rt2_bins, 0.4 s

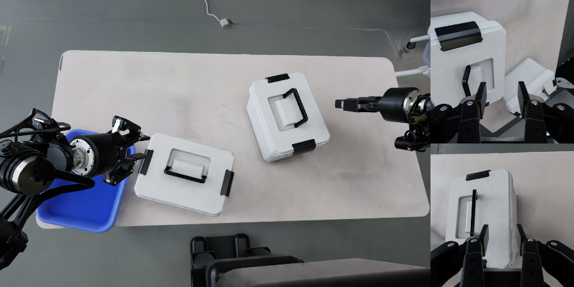R 456 -196 241, 41 39 -82, 26 -92 -31, 39. L 319 306 266, 37 -46 -81, 85 -20 49, 40. Camera 144 194 865, 30 -8 -95, 0 -100 8

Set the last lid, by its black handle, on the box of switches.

0 128 128 128 128 128 128 140 129 128 128 129 128 127 141
